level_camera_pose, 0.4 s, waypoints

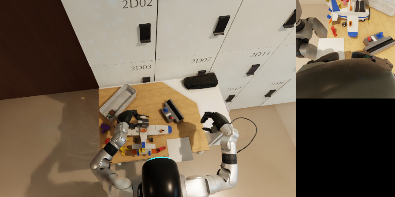R 271 919 336, -76 64 -6, -8 1 100, 23, tips -29 68 130, -28 98 125, -56 43 54. L -56 986 381, 65 76 2, -1 -2 100, 14, tips 6 72 129, 2 90 129, 43 42 58. Camera 1115, 0 88 47, 100 0 0
R568730334424564494492501600023t500500500i500500500m500500500 L486746345565576502499498600014t500500500i500500500m500500500

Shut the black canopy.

R568730334424564494492501600029t500501500i500499500 L483751345565576502499499600000
